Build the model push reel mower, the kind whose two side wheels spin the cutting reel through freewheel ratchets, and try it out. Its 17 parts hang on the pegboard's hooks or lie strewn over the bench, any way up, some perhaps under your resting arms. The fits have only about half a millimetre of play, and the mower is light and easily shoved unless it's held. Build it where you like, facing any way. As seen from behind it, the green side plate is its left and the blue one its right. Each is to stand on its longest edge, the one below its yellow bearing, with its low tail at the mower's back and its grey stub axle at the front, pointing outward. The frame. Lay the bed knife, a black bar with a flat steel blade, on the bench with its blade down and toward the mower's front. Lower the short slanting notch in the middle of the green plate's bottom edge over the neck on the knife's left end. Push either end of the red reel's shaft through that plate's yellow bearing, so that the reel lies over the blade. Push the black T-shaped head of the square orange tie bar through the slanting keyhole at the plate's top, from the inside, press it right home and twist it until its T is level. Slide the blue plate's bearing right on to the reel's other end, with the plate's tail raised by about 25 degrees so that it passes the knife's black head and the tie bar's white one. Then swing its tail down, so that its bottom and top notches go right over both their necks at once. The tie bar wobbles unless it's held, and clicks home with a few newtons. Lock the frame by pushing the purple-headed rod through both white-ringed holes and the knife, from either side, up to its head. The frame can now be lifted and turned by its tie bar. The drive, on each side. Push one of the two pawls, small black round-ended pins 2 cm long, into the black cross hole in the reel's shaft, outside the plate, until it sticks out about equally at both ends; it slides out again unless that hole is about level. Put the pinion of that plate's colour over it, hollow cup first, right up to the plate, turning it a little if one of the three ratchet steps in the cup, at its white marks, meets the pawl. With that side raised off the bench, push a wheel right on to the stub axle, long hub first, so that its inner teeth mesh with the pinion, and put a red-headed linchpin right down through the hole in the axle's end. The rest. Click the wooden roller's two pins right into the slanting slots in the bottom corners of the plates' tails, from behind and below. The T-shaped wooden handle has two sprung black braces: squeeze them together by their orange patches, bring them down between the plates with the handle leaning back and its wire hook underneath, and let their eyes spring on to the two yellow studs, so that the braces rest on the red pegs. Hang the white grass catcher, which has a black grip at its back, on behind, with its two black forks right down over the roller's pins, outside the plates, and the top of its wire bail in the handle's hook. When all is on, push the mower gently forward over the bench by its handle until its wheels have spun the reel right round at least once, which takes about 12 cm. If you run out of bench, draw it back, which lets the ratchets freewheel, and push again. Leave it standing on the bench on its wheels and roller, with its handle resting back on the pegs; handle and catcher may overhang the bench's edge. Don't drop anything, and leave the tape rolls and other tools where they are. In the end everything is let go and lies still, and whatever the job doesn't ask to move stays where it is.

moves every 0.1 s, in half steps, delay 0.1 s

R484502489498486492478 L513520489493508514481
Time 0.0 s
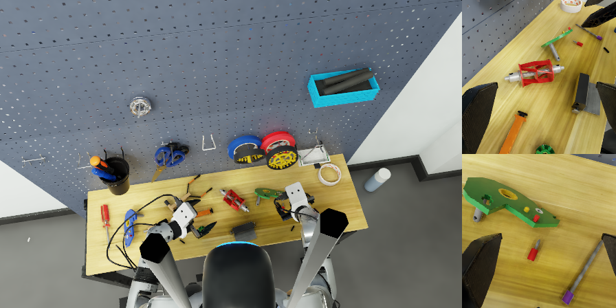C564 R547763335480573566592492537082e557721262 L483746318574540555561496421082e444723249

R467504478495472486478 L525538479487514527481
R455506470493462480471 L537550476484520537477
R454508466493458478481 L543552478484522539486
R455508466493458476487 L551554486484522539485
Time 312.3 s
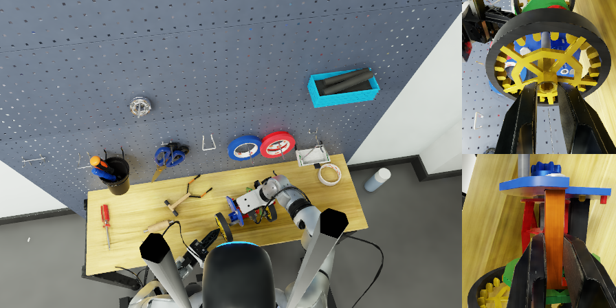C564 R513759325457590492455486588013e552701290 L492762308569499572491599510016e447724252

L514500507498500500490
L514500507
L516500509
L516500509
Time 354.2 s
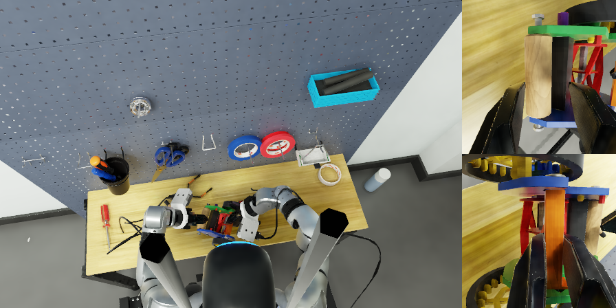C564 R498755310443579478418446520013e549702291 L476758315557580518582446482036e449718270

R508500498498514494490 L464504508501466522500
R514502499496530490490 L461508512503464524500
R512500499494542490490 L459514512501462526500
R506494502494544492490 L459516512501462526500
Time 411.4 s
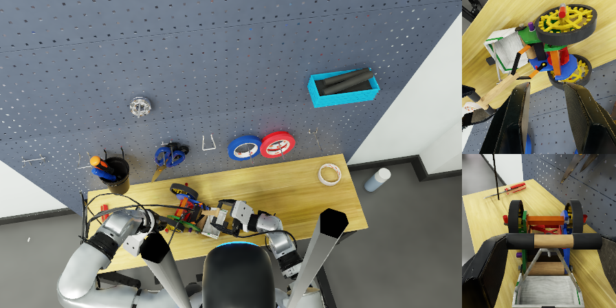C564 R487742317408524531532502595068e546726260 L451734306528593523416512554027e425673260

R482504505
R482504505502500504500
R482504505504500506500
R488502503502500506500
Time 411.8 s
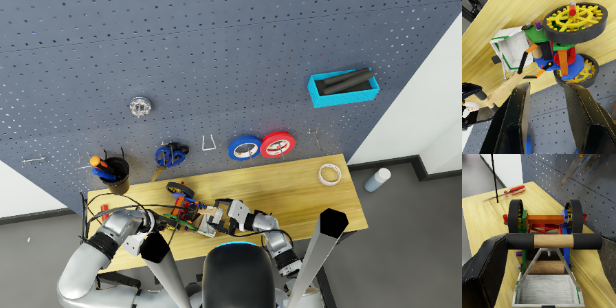C564 R484743318408521531533502595068e544726261 L451734306528593523416512554027e425673260

R494500502
R496500500
hold
hold
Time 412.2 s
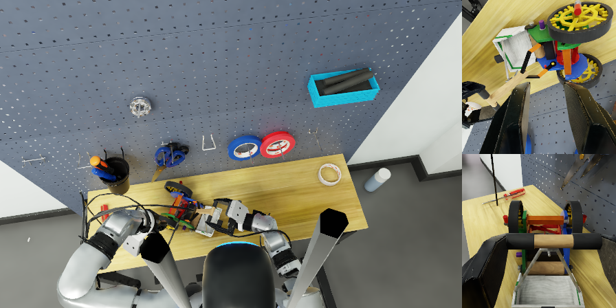C564 R483743318407520532532501595068e544726262 L451734306528593523416512554027e425673260

hold
hold
hold
hold
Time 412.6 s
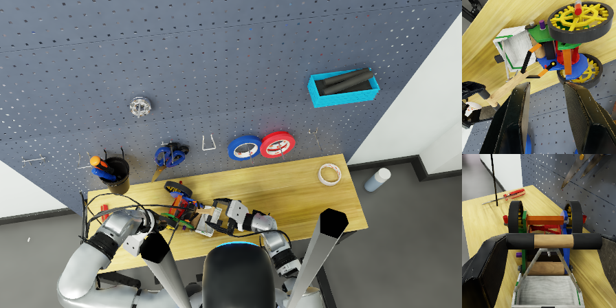C564 R483743318407520532533501595068e543726262 L451734306528593523416512554027e425673260

hold
hold
hold
R500500500500498500515
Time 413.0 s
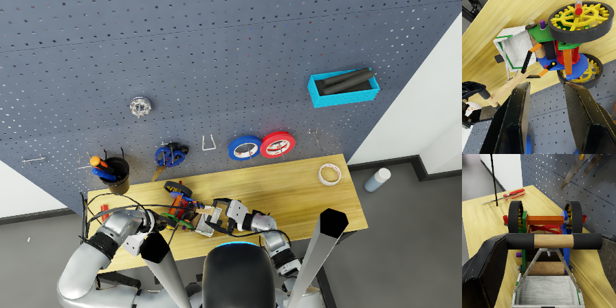C564 R483743318407520532533502595068e543726262 L451734306528593523416512554027e425673260

R500500500500498500515
R498496500502500500509
R498494502
R498492502
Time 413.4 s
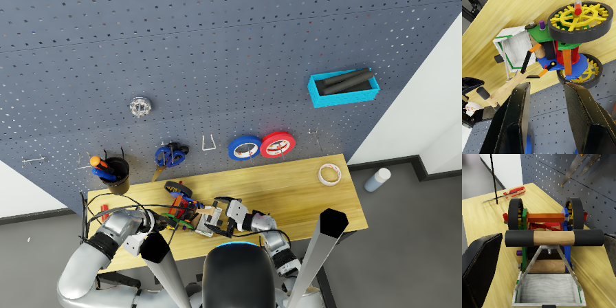C564 R483744318407521531533502595081e543726262 L451734306528593523416512554027e425673260

R500498500
R518494495
R535492488
R551484484
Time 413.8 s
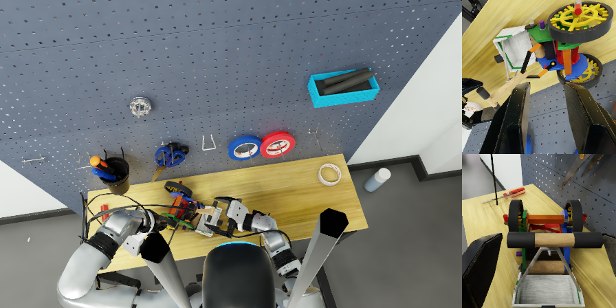C564 R484744317407521532533501595081e544726261 L451734306528593523416512554027e425673260

R549478484
R541478486
R535482490
R530484493
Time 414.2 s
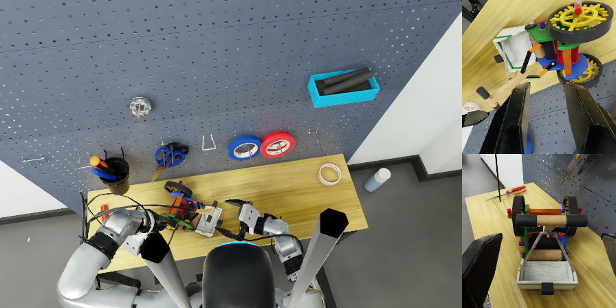C564 R492741314407521532532501595081e550726257 L451734306528593523416512554027e425673260

R526486495
R522490495
R520492495
R520492495
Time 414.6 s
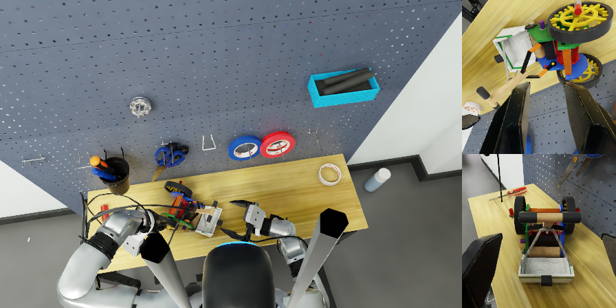C564 R496739313407520531532501595081e553725255 L451734306528593523416512554027e425673260

R520492497
R518494497
R514496499
R510498498
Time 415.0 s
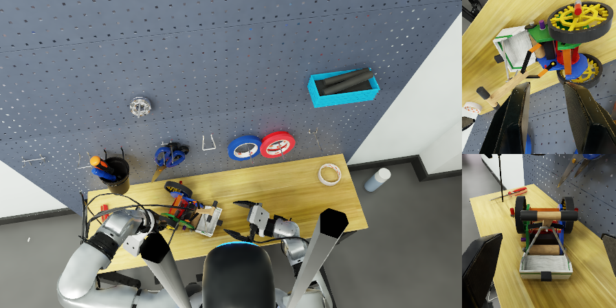C564 R498738312407520531532501595081e554725254 L451734306528593523416512554027e425673260

R506500500
R506502500
R506502500
R506502500
R506502500
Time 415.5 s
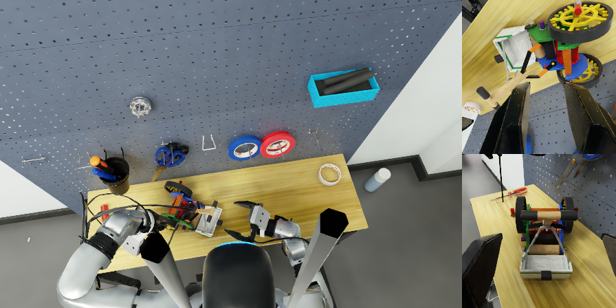C564 R498737312407520532533501595081e554725254 L451734306528593523416512554027e425673260

hold
hold
hold
hold
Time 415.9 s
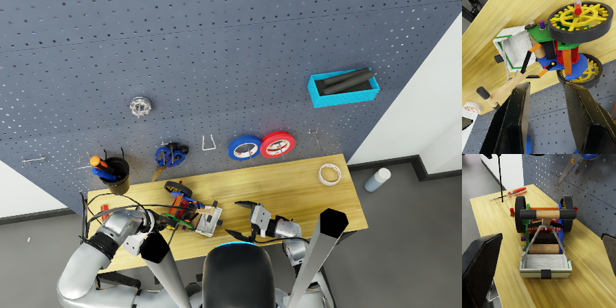C564 R499737312407520532533502594081e554724254 L451734306528593523416512554027e425673260

hold
hold
hold
hold
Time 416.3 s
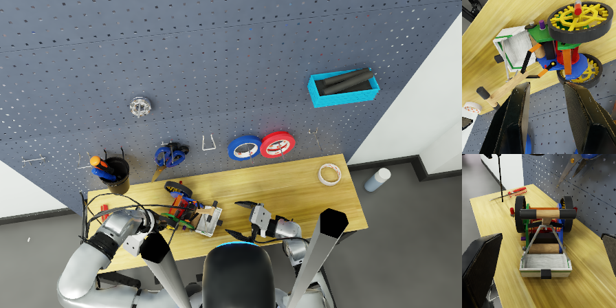C564 R499738312407520532533502594081e554724254 L451734306528593523416512554027e425673260

hold
hold
hold
hold
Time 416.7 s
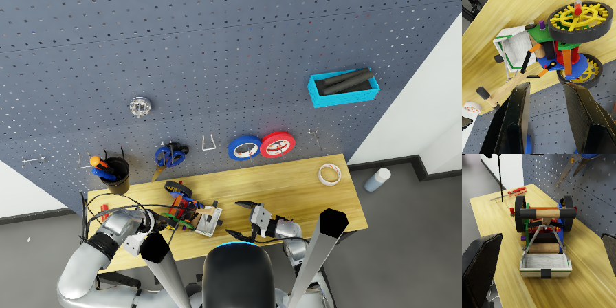C564 R499738312407520532533502594081e554724254 L451734306528593523416512554027e425673260

hold
hold
hold
hold
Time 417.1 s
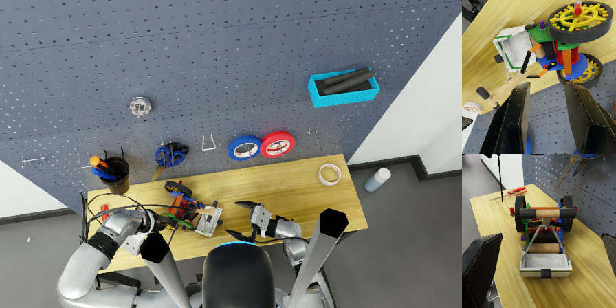C564 R499738312407520532533502594081e554724254 L451734306528593523416512554027e425673260

done
